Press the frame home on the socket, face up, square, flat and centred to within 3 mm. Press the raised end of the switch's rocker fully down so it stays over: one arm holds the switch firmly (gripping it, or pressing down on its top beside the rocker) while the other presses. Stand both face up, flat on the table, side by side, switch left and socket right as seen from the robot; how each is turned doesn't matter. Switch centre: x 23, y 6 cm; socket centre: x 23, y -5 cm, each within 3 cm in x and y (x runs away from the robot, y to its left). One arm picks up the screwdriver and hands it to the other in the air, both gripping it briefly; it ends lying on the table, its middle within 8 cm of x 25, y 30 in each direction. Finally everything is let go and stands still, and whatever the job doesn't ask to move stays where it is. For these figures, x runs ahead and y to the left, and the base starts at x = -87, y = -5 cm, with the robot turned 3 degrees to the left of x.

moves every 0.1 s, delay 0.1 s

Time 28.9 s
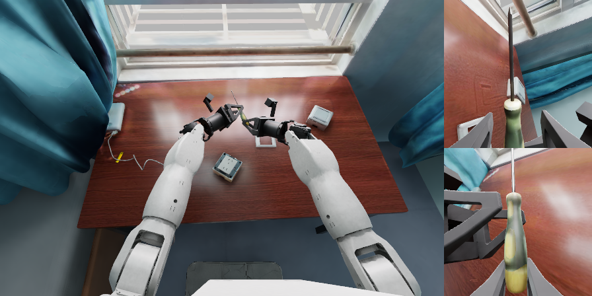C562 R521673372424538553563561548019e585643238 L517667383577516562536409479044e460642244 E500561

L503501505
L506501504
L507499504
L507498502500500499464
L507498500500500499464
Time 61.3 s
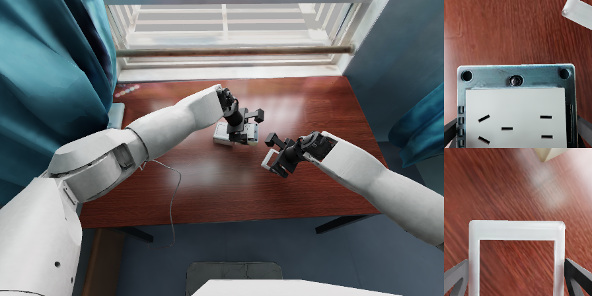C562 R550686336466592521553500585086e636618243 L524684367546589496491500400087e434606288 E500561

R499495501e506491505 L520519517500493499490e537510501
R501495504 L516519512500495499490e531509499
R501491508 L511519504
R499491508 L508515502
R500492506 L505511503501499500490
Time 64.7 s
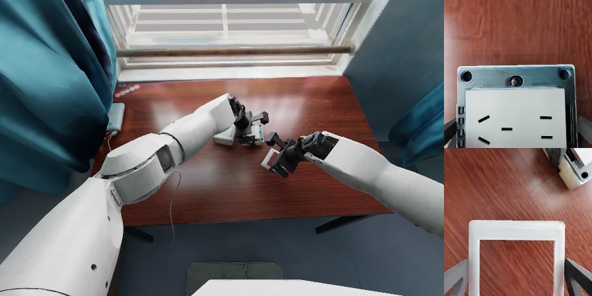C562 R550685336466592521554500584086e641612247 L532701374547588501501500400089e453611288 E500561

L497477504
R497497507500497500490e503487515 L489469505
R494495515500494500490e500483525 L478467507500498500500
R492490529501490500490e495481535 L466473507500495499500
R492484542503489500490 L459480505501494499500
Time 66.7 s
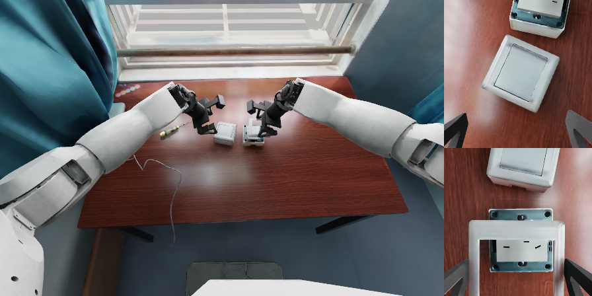C562 R535682373459591501502500600086e616598287 L490679374550586513521502402089e412607275 E500561

R496508502499498500490 L488499499500498500500
R499511501 L490498499
R499509500 L490498499
R498507500 L492498500
R498507500 L495498500
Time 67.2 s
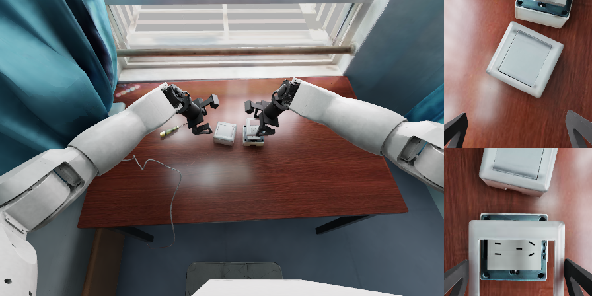C562 R534684375459591500500500600086e612598289 L485679374549586514523503403089e409607273 E500561

R499508499 L498498500
R499508497 L498498500
R499506497 L498499500
R499503497 L498499500
R499502498 L498499500
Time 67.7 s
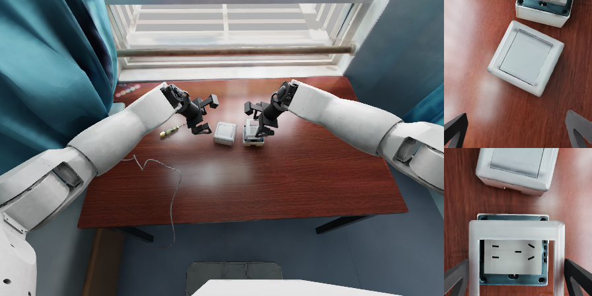C562 R534687375459591500500500600086e611599289 L485679374550586514523503403089e409607273 E500561

L498499500
R499501499 L498499500
hold
hold
hold
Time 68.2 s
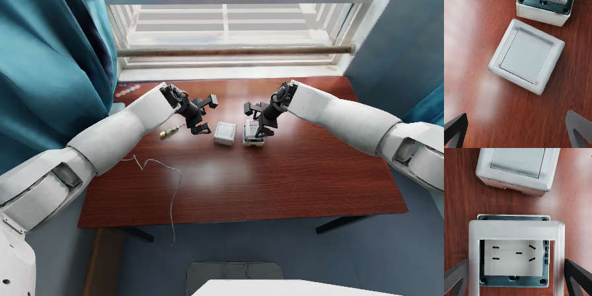C562 R534687375459591500500500600086e610600289 L484679374550586514524503403089e409607273 E500561

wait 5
R497502496
R495504494
R496505494
R497505496
R498505498
R498503500
R500503500
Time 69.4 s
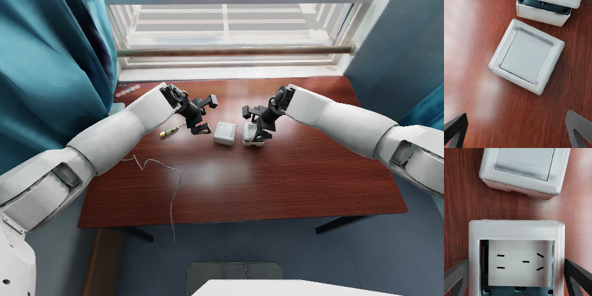C562 R532690373459591499500500600086e610601288 L484679374550586514524503403089e409607273 E500561

R500503500
R500504500
R500504500
R499502499
hold
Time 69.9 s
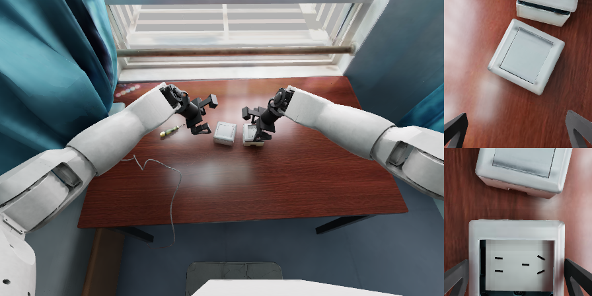C562 R532692373459591499500501600086e608602288 L484679374550586514524503403089e409607273 E500561

hold
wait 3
R501500500500501500490
R501502500
R501503500
R501504500
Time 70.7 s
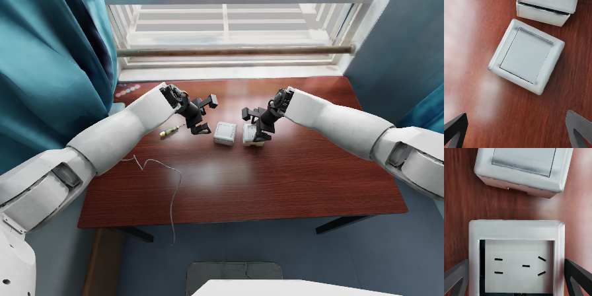C562 R532693373459591500500500600086e608602288 L484679374550586514524503403089e409607273 E500561

R501505500
R501505500
R500503500
R499502501
R500502500
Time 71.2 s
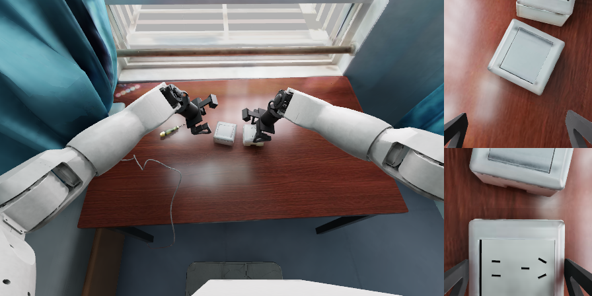C562 R532694373459591500500500600086e607603288 L484679374550586514524503403089e409607273 E500561

R501503500
R501503499
R501503499
R502503498
R501503498
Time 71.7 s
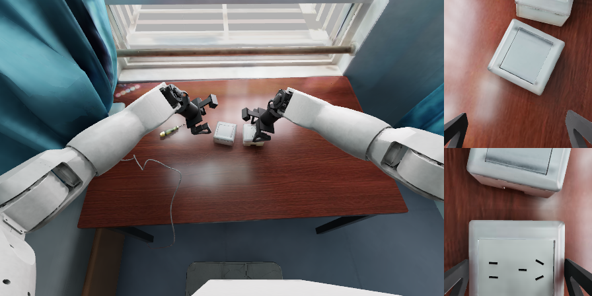C562 R532694374458591500500500600086e607603288 L484679374550586514524503403089e409607273 E500561

R501503498
R502503498
R501502498
R501502498
R501502499
R501502499
R501502499
R501502499
R502502499
R502502498
R502502498
R502502499500500499514
R502502499500500499505
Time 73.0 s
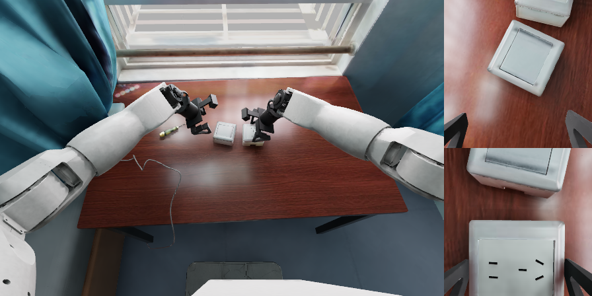C562 R532694374458591500500500600086e606603288 L484679374550586514524503403089e409607273 E500561

R502502498
R502502498
R503502497
R502502497
R502500498503500499500
R502498499507500499500
R502497499509500500500
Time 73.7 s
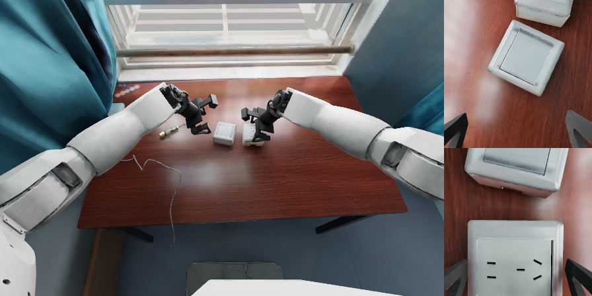C562 R532694375459591503500497600090e607603288 L484679374550586514524503403089e409607273 E500561

R503497498509500500500
R504497498509500500500
R504497498508501499500
R503499495505501499500
R503500493
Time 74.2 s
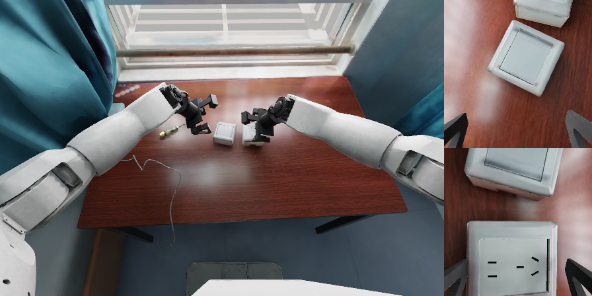C562 R531692374458589517500481598090e614603284 L484679374550586514524503403089e409607273 E500561

R503501490
R503501489
R503492490
R503481494
R513464500
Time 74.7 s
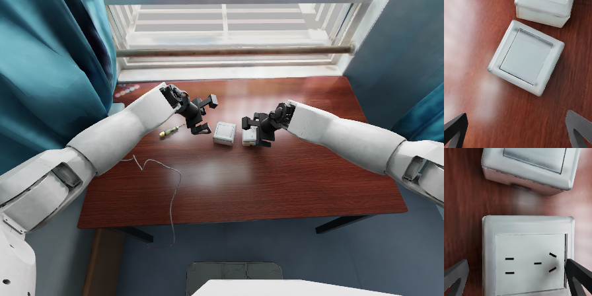C562 R533694369460590517500482598090e618603281 L484679374550586514524503403089e409607273 E500561

R524454503
R537460505
R542472505
R539483501
R525487498e517495488
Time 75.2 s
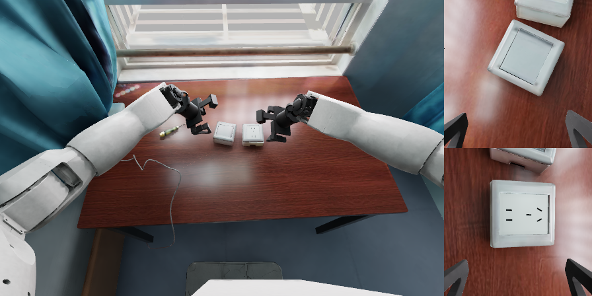C562 R546682369461590518501480598090e630597278 L484679374550586514524503403089e409607273 E500561

R517487498e512497490
R511489497
R513490498
R514490500
R512490501
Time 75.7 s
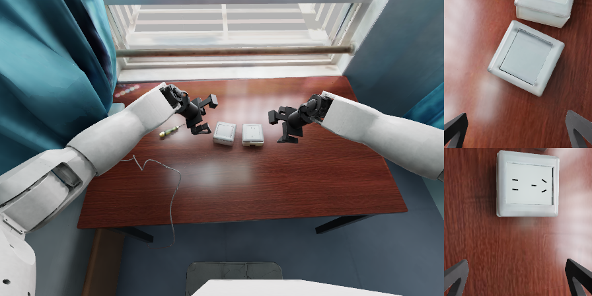C562 R555680367461590518500481598090e636596273 L484679374550586514524503403089e409607273 E500561

R506490500
R504490500
R504490500
R505490501
R507490501
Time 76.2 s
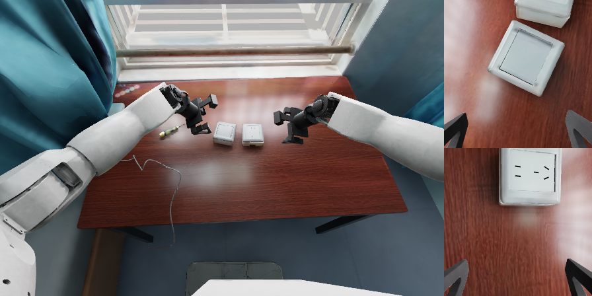C562 R559680366461590518500481598090e638595271 L484679374550586514524503403089e409607273 E500561

R505490502
R501490502
R498490502
R497490502
R498491503
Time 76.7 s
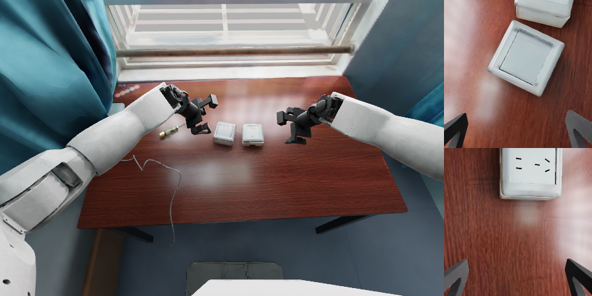C562 R561680365461590518500481598090e640594271 L484679374550586514524503403089e409607273 E500561

R498491503
R499492503
R499494502
R500497501
R500498500
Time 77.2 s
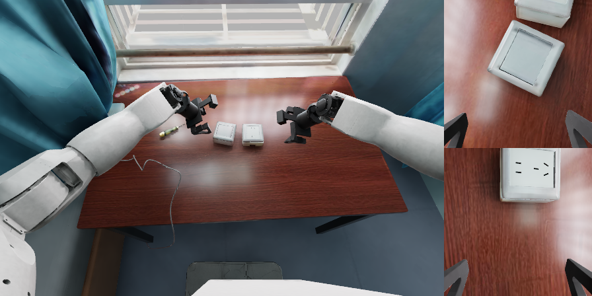C562 R560678365460590517500481598090e640594271 L484679374550586514524503403089e409607273 E500561

R500498500
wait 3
L502499499500502499500
L505500497501505499500
L508501495502509498500
L509502495503512498500
L510504494504515498500
L514501496505516497500
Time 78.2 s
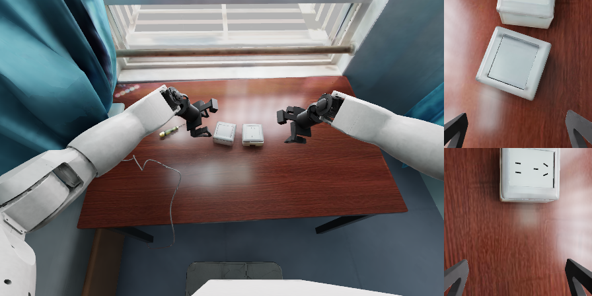C562 R560678365460590517500481598090e640594271 L486680371555583509510505401089e409607273 E500561

L516500496505516496500
L516501496504516496500
L513503496503514498500
L512502498503511498500
L510502501503508498500
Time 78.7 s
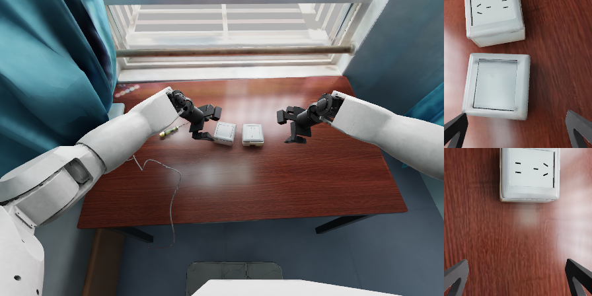C562 R561678365460590518500481598090e640594271 L493682369561579500484512402089e413607276 E500561

L507504503502506499500
L505506504501503500500
L504506506
L504505506
L504503504
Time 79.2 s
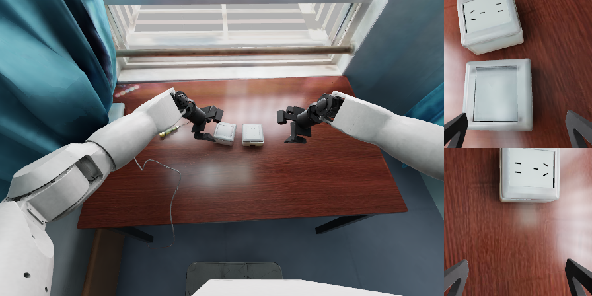C562 R561678365460590518500481598090e640594271 L494686370563578497478514404089e417608278 E500561

L504503504
L503503505
L503504506
L504501504
L504499502
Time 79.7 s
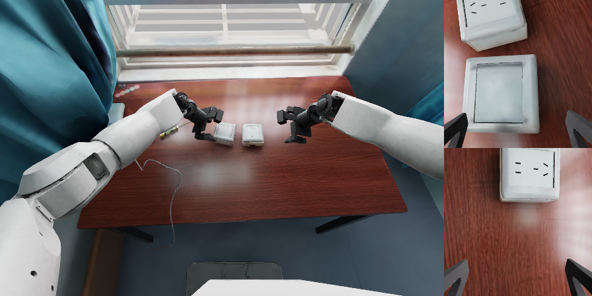C562 R561678365460590518500481598090e640594271 L495689371562578497478514403089e420608279 E500561

L502498501
L502497501
L502498501
L501498501
L501498501
L501498501
L501498501
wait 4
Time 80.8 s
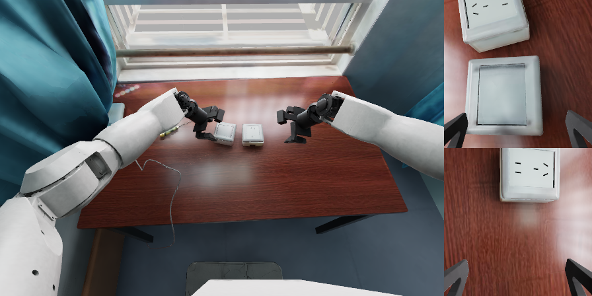C562 R561678365460590517500481598090e640594270 L495688372562578497478515404089e422608280 E500561

R494499499502501501460 L502505503
R487499498504503502460 L504511506
R476498496507506502460 L505513507
R469503489509508502460 L506510505
R463505485510508503462 L504505507
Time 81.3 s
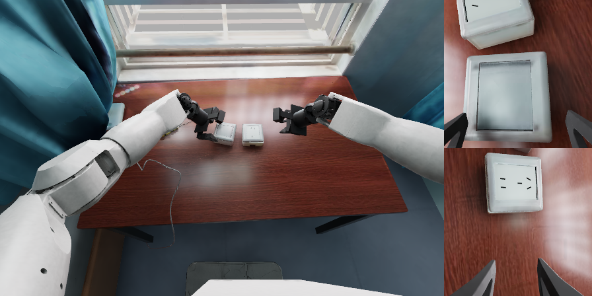C562 R555675368459586530508471595031e640596269 L497693374562578497477515404089e426609282 E500561

R461507483510508504478 L502501510
R470506486506506503500 L501498508
R470504487506506503500 L502498507
R467501491510508503500 L502501505
R473499495508506502500 L502501504
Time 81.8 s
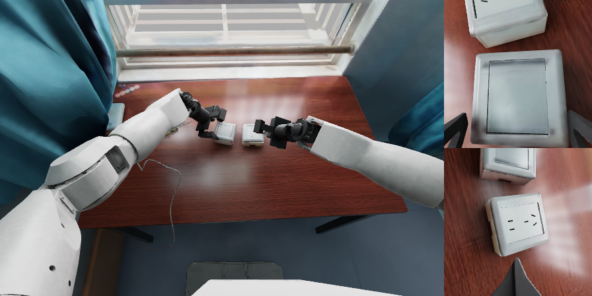C562 R540676363461577550523456587000e636605263 L497694377562578498478515404089e431609284 E500561

R467506487506505502500e481526488 L502504502
R465506489509508503500e475531485 L501508502
R469506489508506503500 L500508501
R464510486506504503500 L501504501496500502500
R466507495509507502500 L500502501493500502500
